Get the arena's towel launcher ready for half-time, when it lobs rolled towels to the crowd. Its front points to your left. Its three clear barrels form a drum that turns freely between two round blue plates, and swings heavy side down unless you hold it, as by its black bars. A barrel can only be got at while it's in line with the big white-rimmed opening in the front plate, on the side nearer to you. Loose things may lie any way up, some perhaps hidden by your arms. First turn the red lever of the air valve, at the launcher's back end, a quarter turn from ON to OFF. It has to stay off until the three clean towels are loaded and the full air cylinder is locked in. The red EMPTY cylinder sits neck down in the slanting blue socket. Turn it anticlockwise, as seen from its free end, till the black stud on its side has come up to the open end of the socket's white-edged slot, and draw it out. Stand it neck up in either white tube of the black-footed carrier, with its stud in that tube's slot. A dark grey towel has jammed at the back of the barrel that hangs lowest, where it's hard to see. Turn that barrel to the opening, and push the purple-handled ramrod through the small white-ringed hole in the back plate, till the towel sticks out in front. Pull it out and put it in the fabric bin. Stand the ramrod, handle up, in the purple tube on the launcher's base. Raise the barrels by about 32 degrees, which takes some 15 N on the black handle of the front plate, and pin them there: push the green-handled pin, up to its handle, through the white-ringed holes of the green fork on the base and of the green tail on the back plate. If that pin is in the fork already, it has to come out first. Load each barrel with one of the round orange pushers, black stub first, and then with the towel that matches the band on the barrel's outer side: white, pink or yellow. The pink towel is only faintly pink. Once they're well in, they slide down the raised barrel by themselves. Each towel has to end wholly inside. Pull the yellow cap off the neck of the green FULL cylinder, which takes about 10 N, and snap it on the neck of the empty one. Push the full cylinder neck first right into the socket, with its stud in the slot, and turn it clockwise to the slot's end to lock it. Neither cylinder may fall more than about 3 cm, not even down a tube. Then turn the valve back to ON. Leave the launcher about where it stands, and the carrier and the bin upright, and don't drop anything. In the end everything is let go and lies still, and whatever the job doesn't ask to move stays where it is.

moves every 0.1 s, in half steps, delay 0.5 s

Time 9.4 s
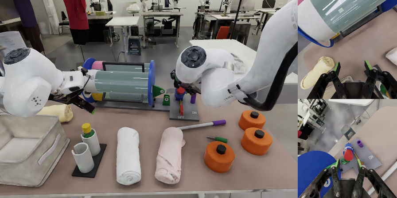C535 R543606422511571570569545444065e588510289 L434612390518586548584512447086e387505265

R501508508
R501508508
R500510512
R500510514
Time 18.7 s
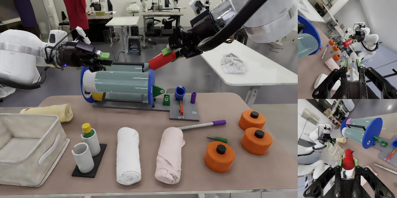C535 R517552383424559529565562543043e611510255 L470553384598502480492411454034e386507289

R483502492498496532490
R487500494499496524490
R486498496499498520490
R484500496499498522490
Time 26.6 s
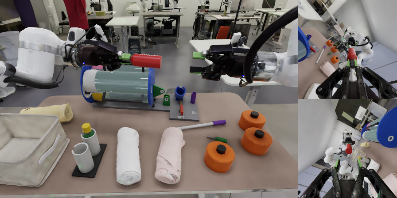C535 R535552371402500521509590543065e633520248 L487552381598503478493411454017e389507289

R504500499
hold
hold
L496500497497498504490
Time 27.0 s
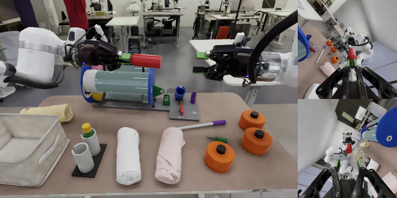C535 R537552371402500521509590543065e634520247 L487552381598503478493411454017e389507289

L493502495497494506490
L482506483494488515490
L475510474489484521490
L470510468487482524490
L470514468486480526490
L472518470486480528490
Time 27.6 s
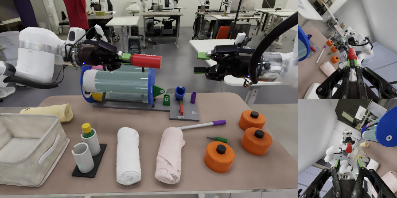C535 R538552370402500521509590543065e634520247 L487552381598505480495411455017e387507288

L470514470486478528490
L468516469486480528490
L468514467488480529490
L468514469486480528490
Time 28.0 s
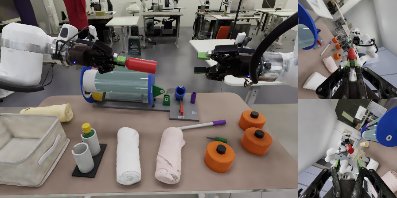C535 R538552370402500520509590543065e634520247 L482554377598518490513408463017e373507279

L470514472486478528490
L470514472486480528490
L468514471488480529490
L466514471488478529490
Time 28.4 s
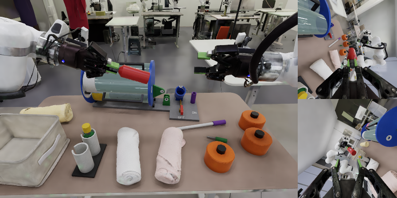C535 R538552370402500520509590543065e634520247 L476557371593537502536410477017e364509266

L466512469486478528490
L466512469486480528490
L468512471486480528490
L468512471486478528490
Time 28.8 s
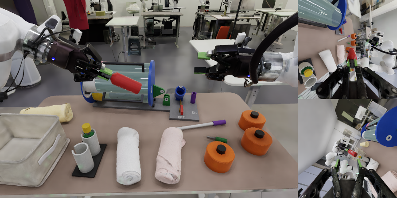C535 R538552370402500520509590543065e634520247 L470560366583555510556417494017e363511254

L468512471488480529490
L465510473488480529490
L467510473486478528490
L467510473486478528490
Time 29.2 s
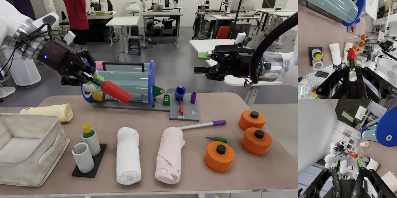C535 R538552370402500520509590543065e634520247 L464563359568572515571431512017e366513244

L467510473488480529490
L465508473488480529490
L465508473488480529490
L465508473486480528490
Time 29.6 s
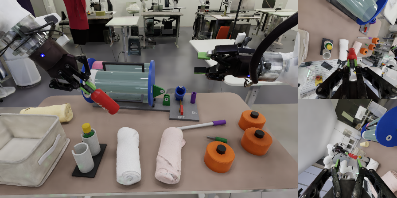C535 R538552370402500520509590543065e634520247 L458567353550586515580448531017e371514237

L467510475486480528490
L471512478488480527490
L471516478488480527490
L478524485492488517490
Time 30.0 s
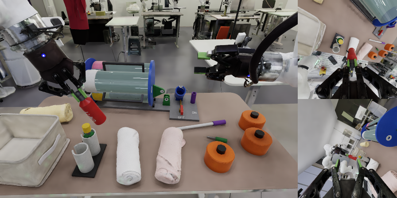C535 R538552370402500520509590543065e634520247 L451569347529595511582469547017e377515234

L488524496497494510490
L492524501499496506490
L492520497501496506490
L494512501
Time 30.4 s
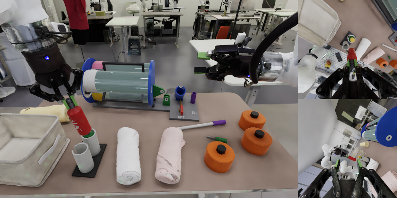C535 R538552370402500520509590543065e634520247 L445572341509600503578491562017e382514234

L496512503
L496512501
L496514501
L498514502
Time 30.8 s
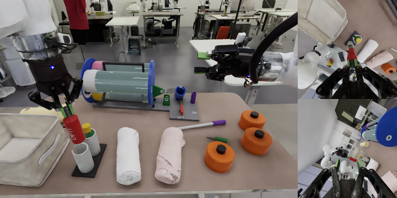C535 R538552370402500520509590543065e634520247 L443577339501600499575499566017e384513235

L498510502
L498504502
hold
hold
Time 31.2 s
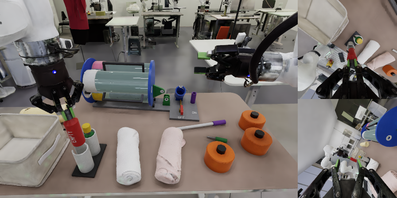C535 R538552370402500520509590543065e634520247 L442580339501600500575500566017e384514234

hold
hold
hold
hold
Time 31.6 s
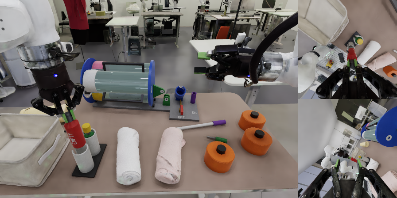C535 R538552370402500520509590543065e634520247 L442582339501600500575500567017e384514234

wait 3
L500504500
L500506500498498502490
L498514500
L498520502498496502490
L498518502
L500512502
hold
